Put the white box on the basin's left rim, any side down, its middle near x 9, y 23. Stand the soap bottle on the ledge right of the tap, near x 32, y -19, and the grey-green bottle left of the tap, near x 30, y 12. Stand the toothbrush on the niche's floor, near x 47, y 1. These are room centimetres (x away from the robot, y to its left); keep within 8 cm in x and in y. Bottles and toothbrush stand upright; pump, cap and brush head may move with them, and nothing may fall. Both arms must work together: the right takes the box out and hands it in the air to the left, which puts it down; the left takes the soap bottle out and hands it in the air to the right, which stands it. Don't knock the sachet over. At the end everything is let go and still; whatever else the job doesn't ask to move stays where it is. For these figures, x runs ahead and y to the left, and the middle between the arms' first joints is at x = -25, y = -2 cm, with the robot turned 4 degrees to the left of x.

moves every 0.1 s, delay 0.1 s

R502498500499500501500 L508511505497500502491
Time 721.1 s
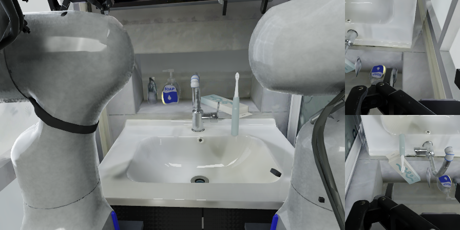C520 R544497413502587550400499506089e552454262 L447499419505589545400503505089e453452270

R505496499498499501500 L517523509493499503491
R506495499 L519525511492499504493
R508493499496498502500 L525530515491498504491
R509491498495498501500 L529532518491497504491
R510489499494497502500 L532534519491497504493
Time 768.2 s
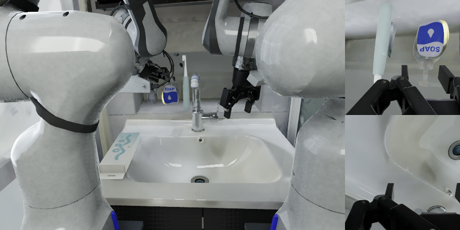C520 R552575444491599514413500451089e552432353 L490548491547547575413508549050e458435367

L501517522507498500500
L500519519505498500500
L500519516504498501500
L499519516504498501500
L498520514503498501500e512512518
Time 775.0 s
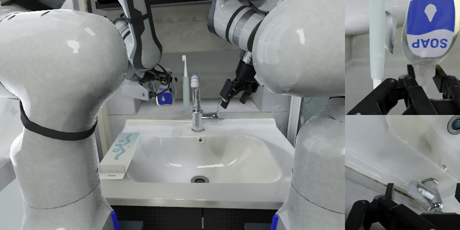C520 R549567450474591531418496443089e554430348 L493549496557538573421499561034e466438372

R493468488510496506500 L499444442504512492490
R490460485512495507500 L505434438504514492490
R492468485509496505500 L507441450504511492490
R491463484510496505500 L510435447504512492490
R490459482511496505500 L515428446503513493490
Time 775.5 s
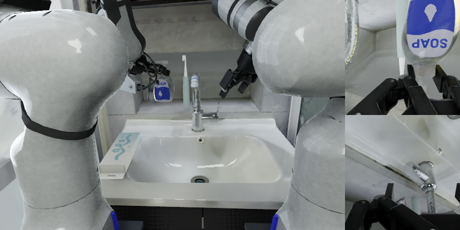C520 R547557451468586540420498440089e555428340 L492539481566537565430500571034e459431358

R492468483509497505500 L514439455503511493490
R490463482510496505500 L516431453503511493490
R489459481511496505500 L522428452503512493490
R492468483509497504500 L520440459503510494490
R491463482510497504500 L526435457503511494490
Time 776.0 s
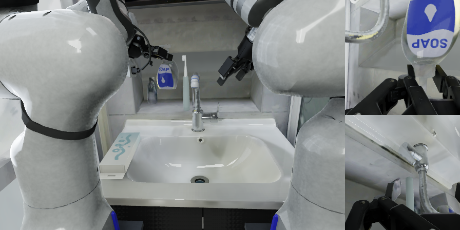C520 R544545449463580547422500438089e557426328 L497523471574536557439502579034e454427342

R489457480510496504500 L538439453502513495490
R490466482508496503500 L533451460501511496490
R489459480509496503500 L541451457501513496490
R490460479509496502500 L542462458501513496490
R490459479508497502500 L546469458501514497490
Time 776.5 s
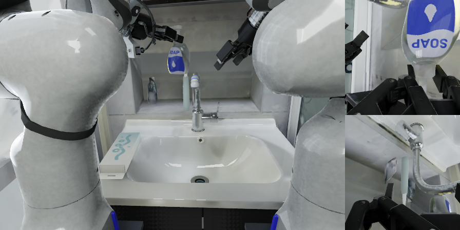C520 R540530447457573554424503435089e559427314 L509508461582534547449503586034e450426330

R491462479507497502500 L546475460501513497490
R494473480505498501500 L534480467500511497490
R496479481504499500500 L528484471500509496490
R498485482 L524486475501509496490
R498487484502499500500 L523487476501508496490
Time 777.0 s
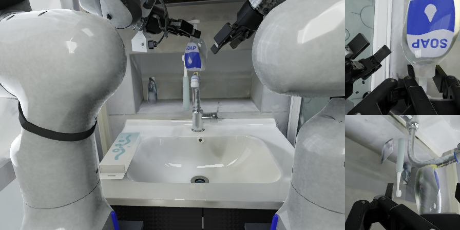C520 R537519445455568558425506434089e560428304 L520507455585534539457503590034e450426328

R499489485 L523488477501508496490
R500491486 L521489480501507496490
R500493487502499499500 L518489482501507496490
R500494487 L516488484501506496490
R500495488 L515487485501506496490
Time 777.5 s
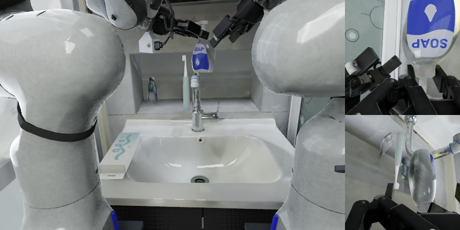C520 R536515444454566559426507433089e560430299 L526507451587534535462504592034e451426329

R500495488 L516488485501506496490
R501496488 L516489486501506496490
R501498488 L514488487501505496490
R502500489 L511487489501504496490
R502501489 L508485491502504496490
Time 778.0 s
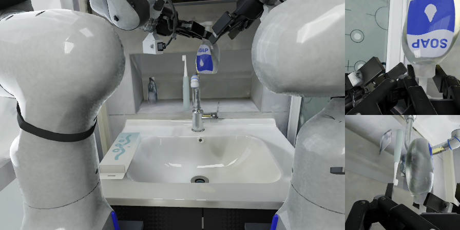C520 R535512443453566559426508433089e560430297 L529508449588535532465505593034e451426329

R503502490 L507484492502503496490
R503502490 L506484492502503496490
R502502491 L506484492502503496490
R501501493 L505484493502503496490
R500500496 L502486495502502497490
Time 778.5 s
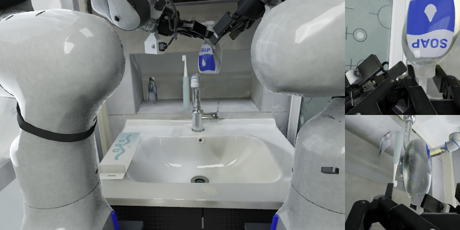C520 R536513441454567559426508433089e559431295 L531508448589533530467505594034e452426329

L499490497
L498494498
L497498498
R500500502 L498501498
R500500502 L499503498
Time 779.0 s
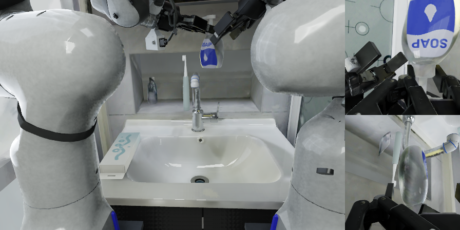C520 R536513440454566559426508433089e559432293 L531504448590531530468504595034e451426328

R500500502 L499504497
R500500502 L500504498
R500500502 L500502498
R500500502
R500500502
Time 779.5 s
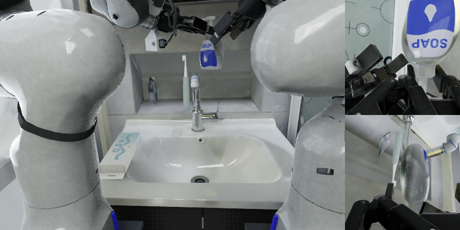C520 R536513440454566559426508433089e559431294 L531505447590531529468505595034e451426328

R500500502
R500500502
R497511512501500498500
R493521523502500495500
R492522525502500494500
R490525529502500495500
R489525530502501496500
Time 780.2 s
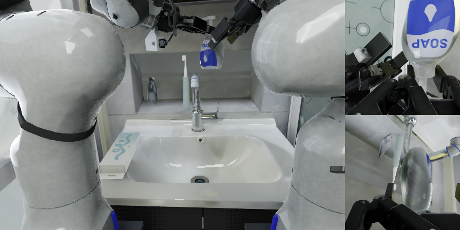C520 R534517443456568559427510433089e559430299 L531504447590531529468504595034e451426327

R491521527502501497500
R493517523502501497500
R497512518502501498500
R499507514503501498500
R501503510503501498500
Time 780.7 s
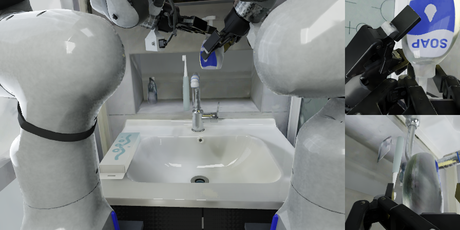C520 R530524449457569558427511432089e558427312 L531504447590531529468504595034e451426327

R502500507503501499500
R502499505503502499500
R503499504503502499500
R502499504503501499460
R502500503502501499460
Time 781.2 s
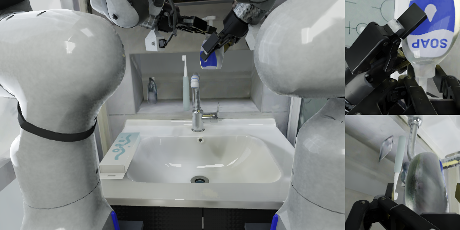C520 R530524451457569559427512433088e558426314 L531504447590531529468504595034e451426327

R501500502501501499460
R501500501501500499460
R500500501500500500460
R501500501500500500460
R502500501500500500460
